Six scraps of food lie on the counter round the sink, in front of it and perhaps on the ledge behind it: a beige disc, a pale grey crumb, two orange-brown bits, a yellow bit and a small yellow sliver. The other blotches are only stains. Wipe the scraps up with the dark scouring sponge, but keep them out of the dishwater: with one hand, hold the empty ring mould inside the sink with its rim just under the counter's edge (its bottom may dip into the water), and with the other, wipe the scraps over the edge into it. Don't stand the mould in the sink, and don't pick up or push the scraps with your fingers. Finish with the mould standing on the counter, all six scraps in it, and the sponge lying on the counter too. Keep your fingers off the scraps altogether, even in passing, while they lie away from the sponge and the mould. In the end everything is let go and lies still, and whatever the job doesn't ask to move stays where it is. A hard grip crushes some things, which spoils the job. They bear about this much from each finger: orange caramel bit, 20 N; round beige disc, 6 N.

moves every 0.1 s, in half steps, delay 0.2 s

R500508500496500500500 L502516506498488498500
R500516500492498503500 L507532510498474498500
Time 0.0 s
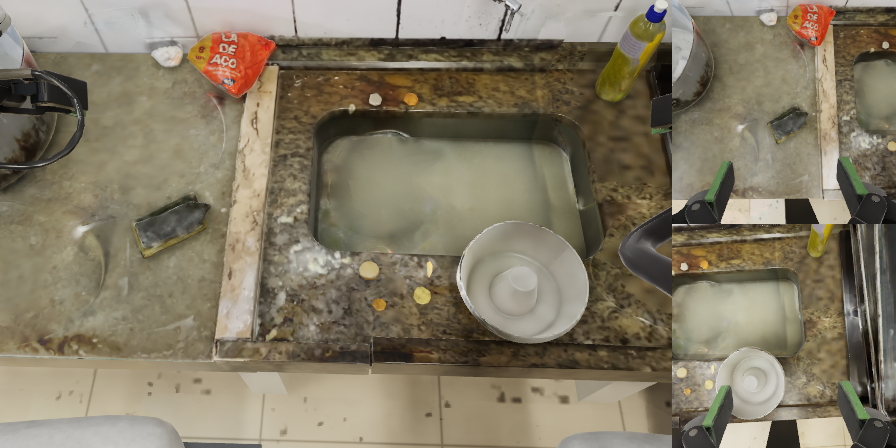C562 R589624342501588547600501495086e570578194 L420620347501586550600498501086e437579196

R502538504482496505494 L512564523496454498500
R502552506475494508494 L516582529496438494500
R503574508465494511488 L517592533494432494500
R504582506459494513493 L519588533494432496500
R507588508457492515487 L519586533494432496500
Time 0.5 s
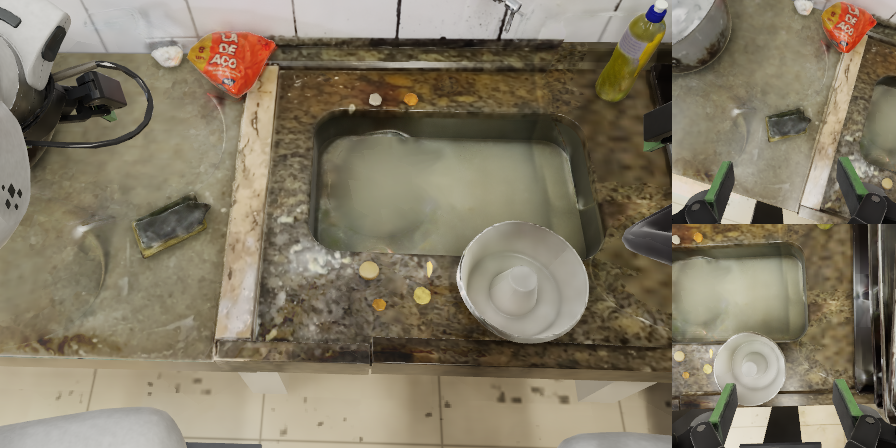C562 R590636342495595530600506498078e573569206 L423637351485589544589493544086e448572206

R505586510457492515493 L521586533494432494500
R505588508457492513487 L519586533494434494500
R505588508457492513493 L519586533494434494500
R505588510457492515485 L521586535494432494500
R505588510457492515490 L521588535494432494500
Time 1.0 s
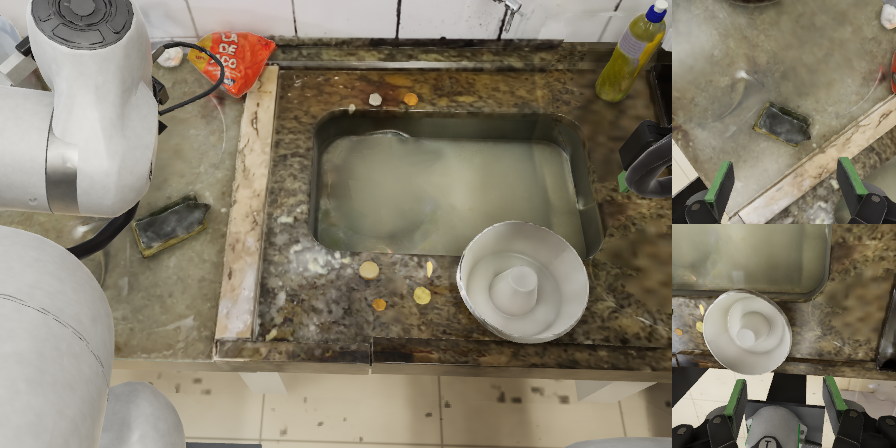C562 R591660342483598489598517500059e578555240 L428660358469592523545493589086e460561232

R502586504455492514485 L519588533494434494500
R500586498455492514492 L516588531494434494500
R493582490469494510491 L512588525494436494500
R491582485485496507500 L505572516492456499500
R491544487 L501548512496472498500
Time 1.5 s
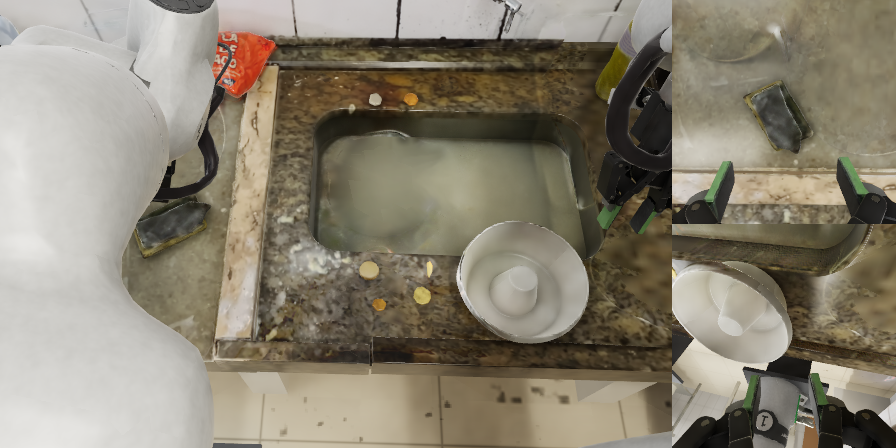C562 R591684341474584452596529498041e579555276 L433683364468595497484498599086e458556263

R496510496 L505524512500478498500e515510533
R494514494 L507544512502472500500e599530534
R493518488 L504554506500480504500
R491540483 L500584504498474502500
R491528491 L498562506502472496500
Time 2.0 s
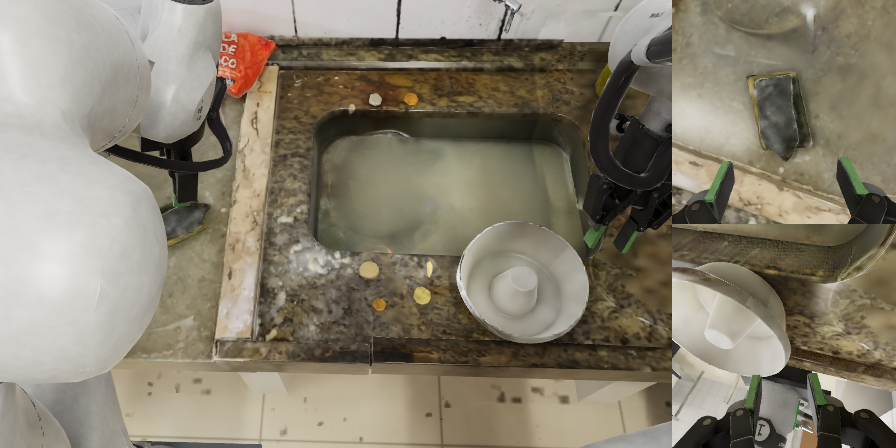C562 R590693338473583450595530498039e578558285 L432696366470595488462499592086e454558280

R491526487 L490556505500480498500
R496510494 L504524504500494500500
L506504502e512508503
L498498502
hold
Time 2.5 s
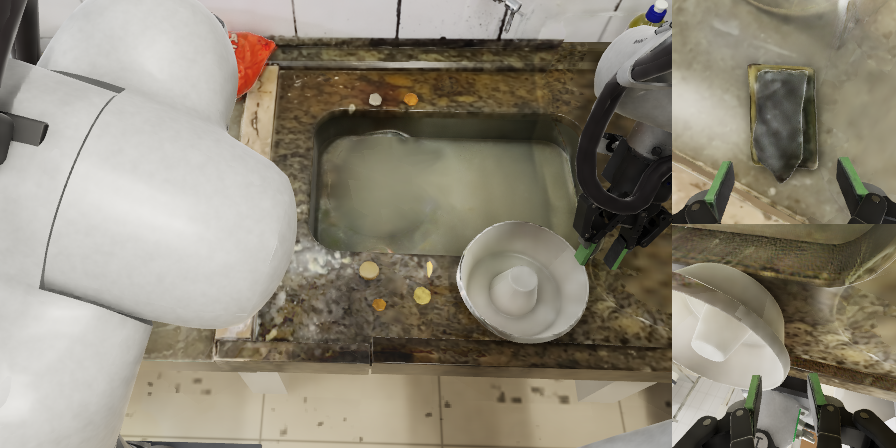C562 R588697336473583450596530498039e578558286 L432706367473595484449500586086e466566289

hold
hold
hold
R498506496 L498510498
R497512492 L496522496
R493526483 L491542493502498500500
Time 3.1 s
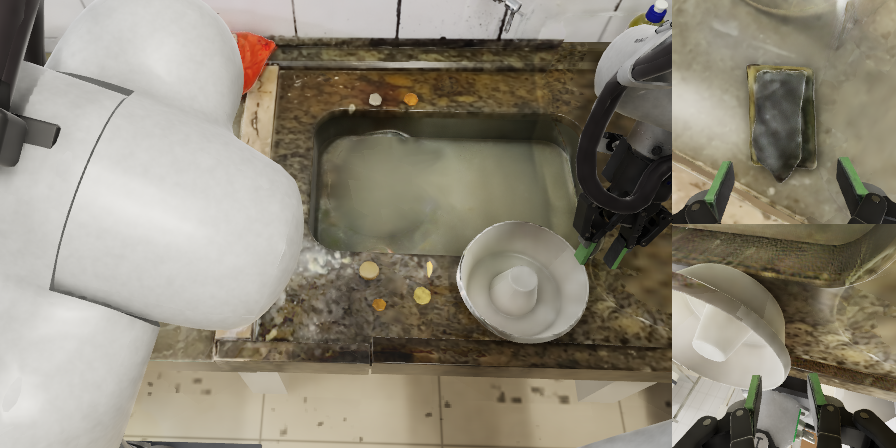C562 R588697336473583451595530498039e578558286 L432706366473595484449500586086e467567290

R490534479 L489554491
R488538477 L489548493
R488536481 L492536497
R491528487 L496522500
R493522490 L496516500
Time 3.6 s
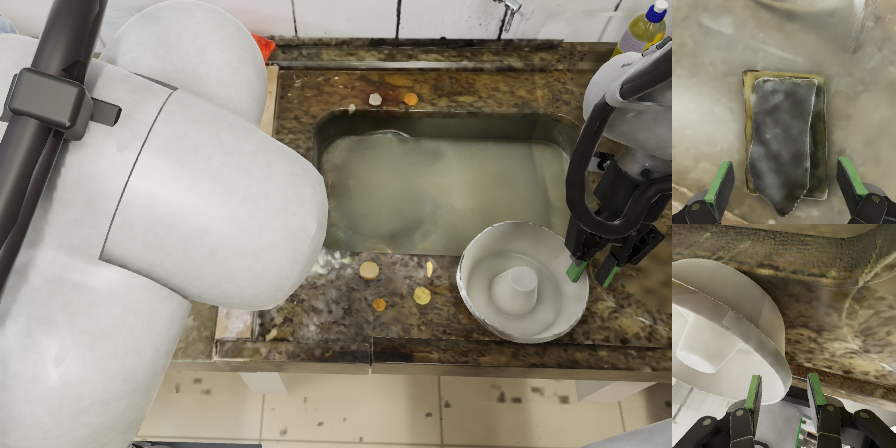C562 R586704331473583450595530498039e578559288 L429716364473595484448500585086e470571294

R498512496500500498461 L498508500500500500460
R498506498500500500461 L500504500500500500460e508506501
R498504500500500500464 L500502500500500500460
R500502500500500500474 L498502500500500500460
R500502500500500500483 L500502500500500500460
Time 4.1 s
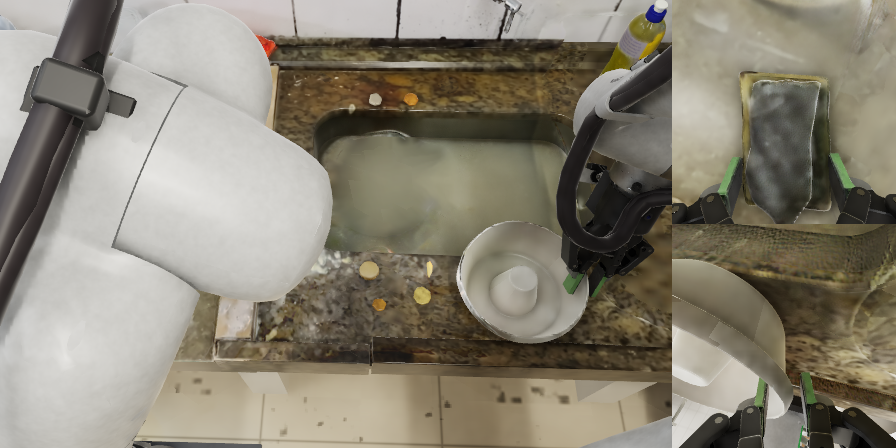C562 R585707329473583451595530498022e578560289 L429719364474595484447500585071e471572296

R500502500500500500489 L500500500500500500460
R500502500500500500489 L500500500500500500460
R500494502500500500489 L500484500
R500484504 L502468502
R495468518500504500490 L525444512500516500490
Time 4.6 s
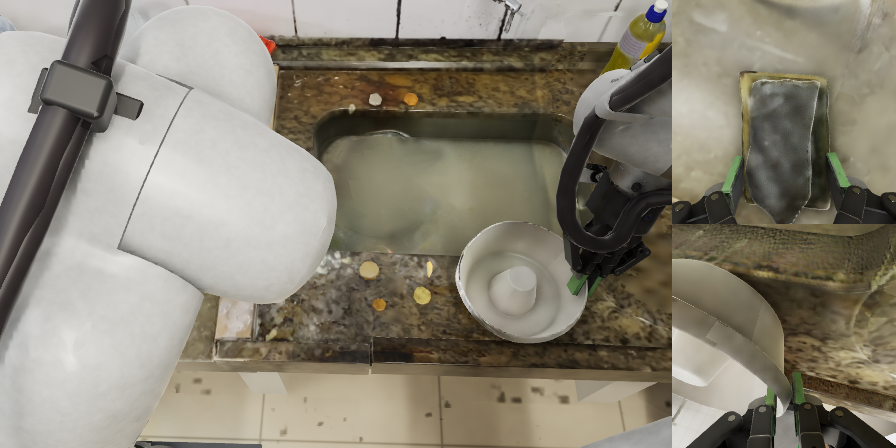C562 R585707329473583451595530498011e578560289 L428719364473595484447499585069e471572295

R492456533498510500490 L546432525500532500490
R485470561498520500490 L579450540498548494490
R476490582498528500490 L598474549493558488490
R471504594498530500490 L609492560491564487490e515512509
R469500595498530500490 L611494562491564487490e521518512
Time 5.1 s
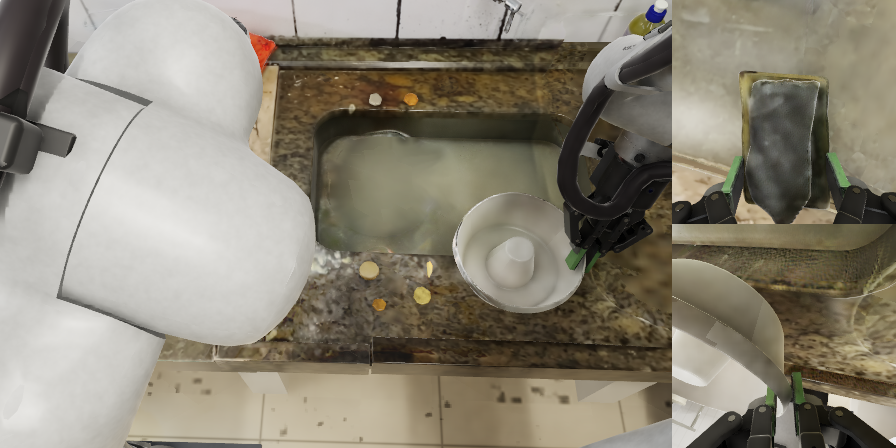C562 R582701341467583455594529484011e577560290 L444707372474596492480503598069e469567289

R467500593500532502490 L613496561493564487490
R467508589500534502490 L613496561493562485490
R459538571498532502490 L611494562491562485490
R454560560500528500490 L613494563491564485490e522532530
R449576538500524500490 L617496563493564487490e529540532
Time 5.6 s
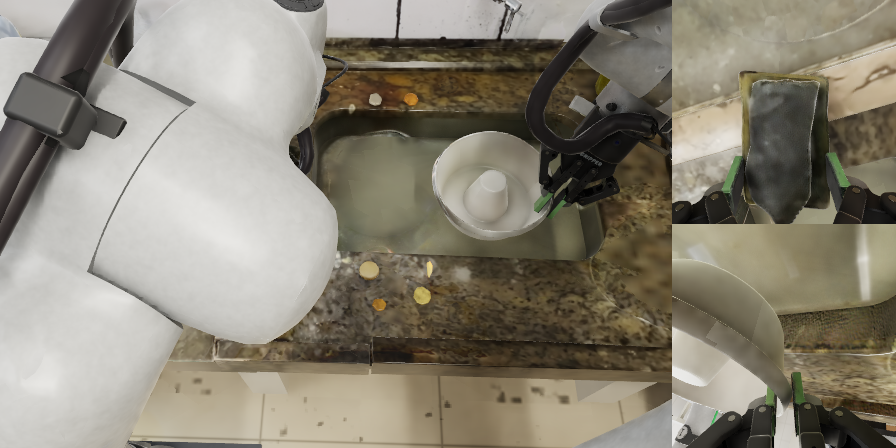C562 R573705364455583466585529457011e576568302 L473705387483599498540509591069e473572293

R450578528500522500490 L617496561493564485490
R446570524500522500490 L613492561491564485490
R442564531502524500490 L609490566491564485490
R432538531502520500490 L613494563491564487490e535574543
R426520532500516500490 L617498563491562487490e543590543
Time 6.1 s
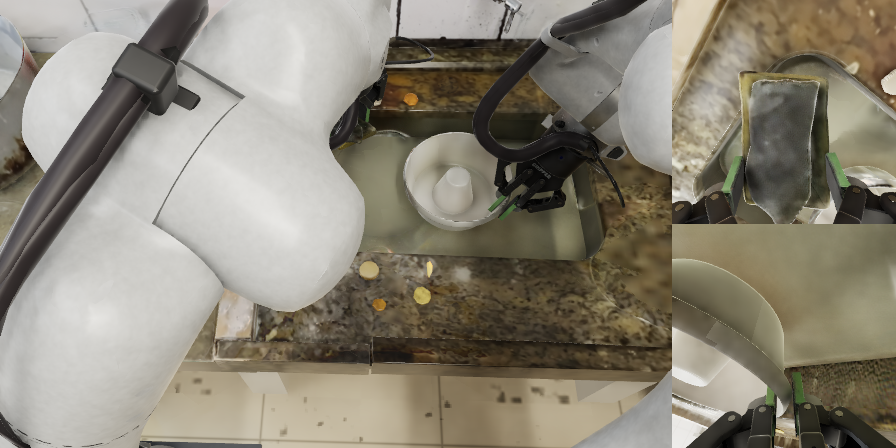C562 R559724372449583477574529440011e573577313 L503704403495600498587505550069e478584303

R430504529500514500490 L605504560489552491490
R438502529500512500490 L587508559488540495490
R461502517500508500490 L554506548488526497490
R475500514500504502490 L541504535492516501490e499602544
R490498507 L521498514498508502490e509556513
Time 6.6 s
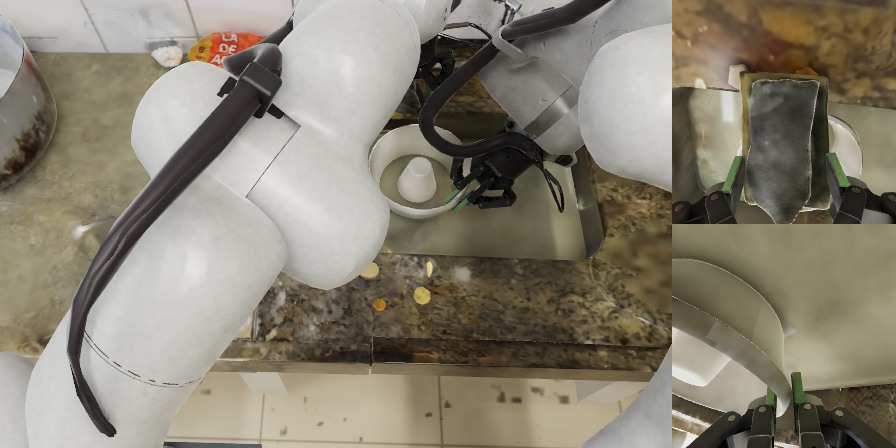C562 R543728378447583483567529431011e569580316 L527707416500599489600500509069e483605315

R496498504 L512494505
L496492502
L492490505
L500494502
L502496500
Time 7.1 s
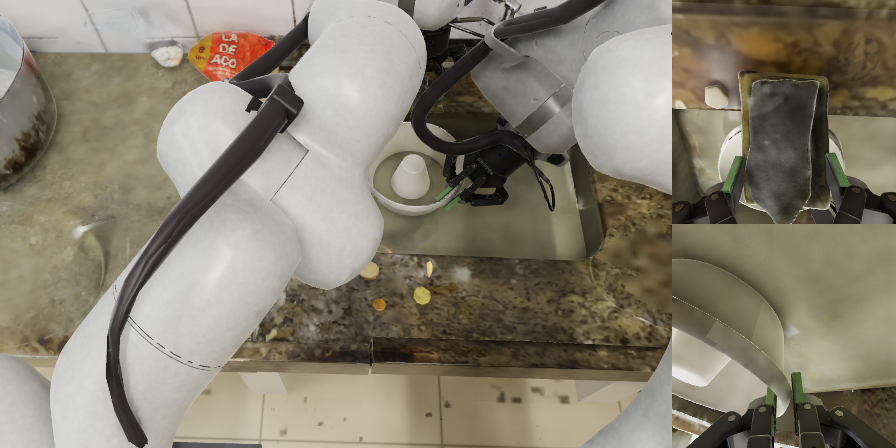C562 R542728379446583483566529431011e568581316 L530707418499599488600501505068e483615319

L498496500
L498498500
L500498502
hold
hold
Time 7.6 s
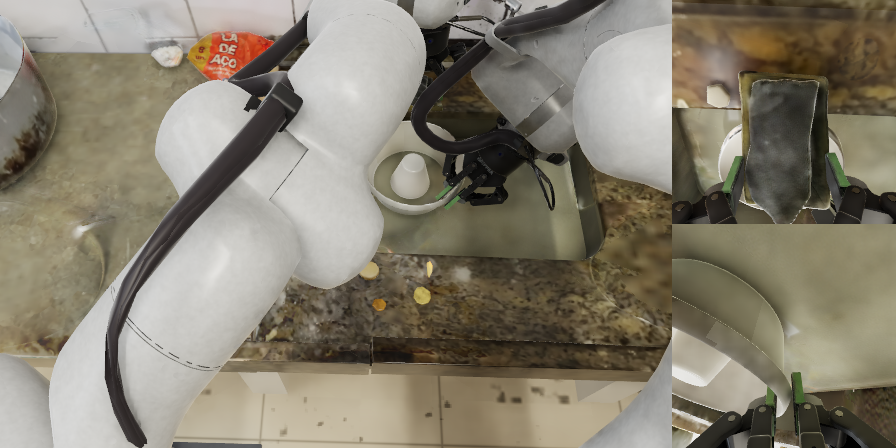C562 R542727379446582483566529431011e568581316 L530707418499599488600501505068e483614319

hold
hold
hold
hold
hold
R500500504 L498508502
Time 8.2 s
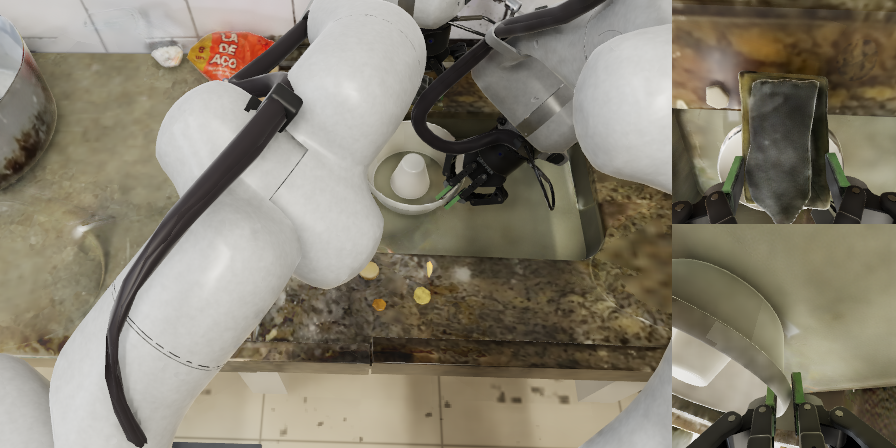C562 R542727379446582483566529431011e568581316 L530707418499599488600501505068e483615319

R499500508 L498518504
R499500512 L501526508502500498490
R499502514 L503528510
R499502514 L502520504
R499500512 L502514502e510516495
R500502506 L501506492498500498490e512510493
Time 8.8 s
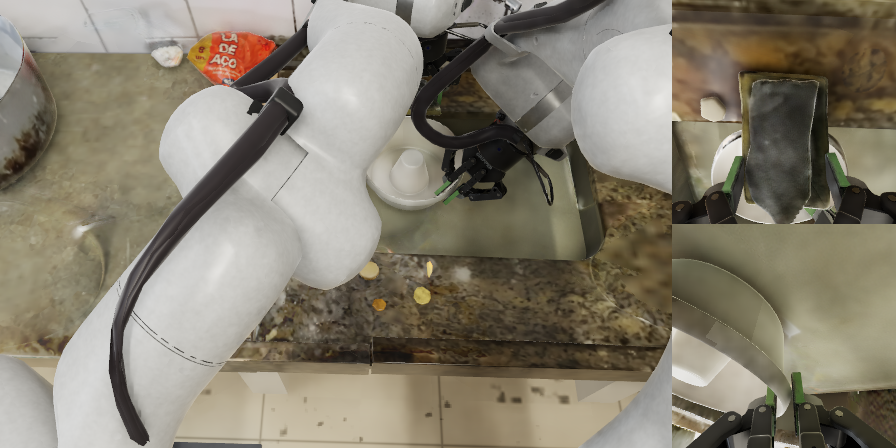C562 R541727381446582484566530431011e568581317 L530712420500599489600501505068e483618320

R500502504 L501504482494500498490
R500502504 L500502470492500499490
R500502504 L497496466490500499490
R500502504 L499496456490500499490
R500502504 L500498452490502499490
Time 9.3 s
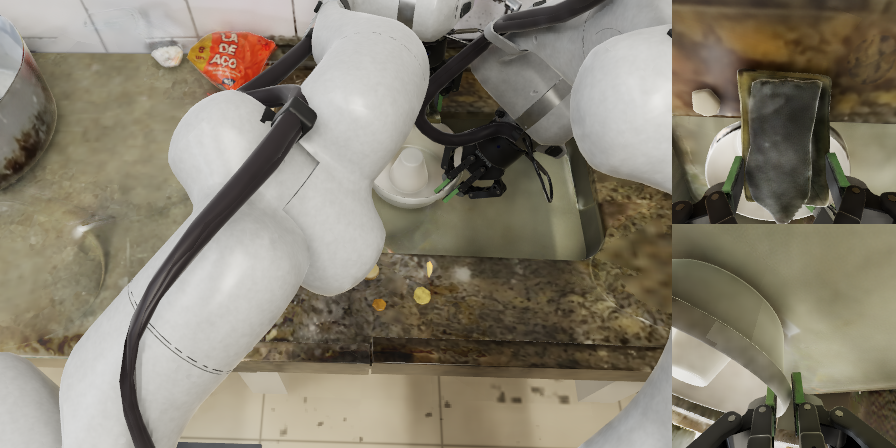C562 R541727382446582483566530431011e568582317 L530713416500599485600500506068e484618319

R500502504 L498498452490502499490
R500500504 L498496454490500499490
R498500504 L499496462492500499490
R498500504 L499498466494500498490e513484481
R498500504 L499498482e511494487
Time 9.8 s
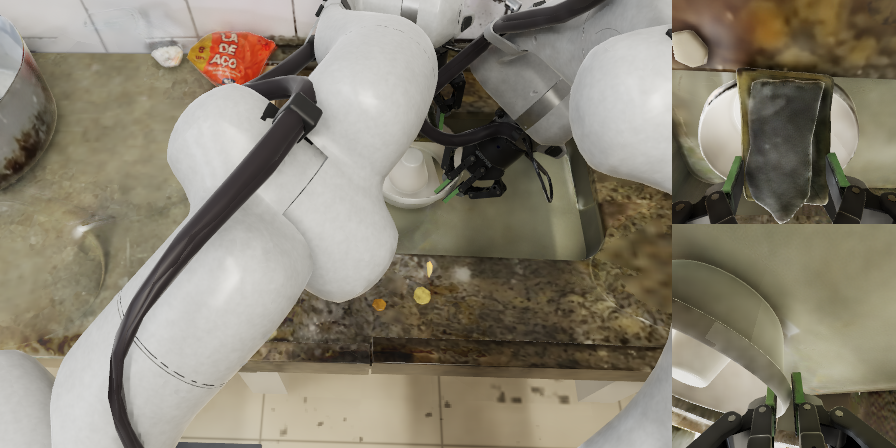C562 R541727382446582483566529431011e568582317 L530712404501597475600501505068e487612315

R498500504 L498498494
R498500504
R498500504
R498500504
R498498504
